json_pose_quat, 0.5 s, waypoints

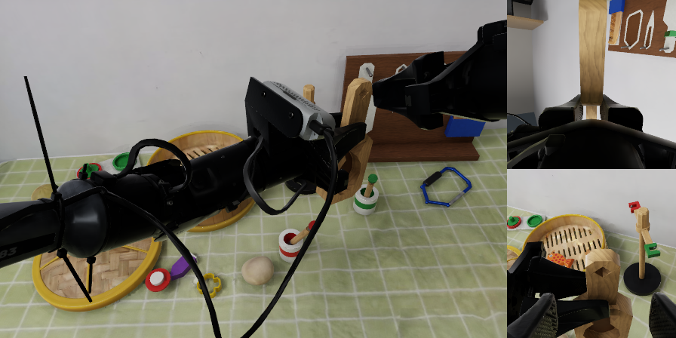R 310 -113 350, 73 47 -50, 46 -87 -14, 51. L 349 -75 275, 48 -88 -5, 87 48 -9, 19. Camera 18 20 539, 71 4 -70, -1 -100 -7
{"right": {"position": [0.310, -0.113, 0.350], "rotation": [0.179, -0.848, -0.175, -0.467], "gripper": 0.051}, "left": {"position": [0.349, -0.075, 0.275], "rotation": [0.577, 0.341, 0.638, -0.379], "gripper": 0.019}}

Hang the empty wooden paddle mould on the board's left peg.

{"right": {"position": [0.352, -0.087, 0.318], "rotation": [0.177, -0.858, -0.168, -0.451], "gripper": 0.050}, "left": {"position": [0.348, -0.075, 0.275], "rotation": [0.577, 0.341, 0.637, -0.380], "gripper": 0.007}}
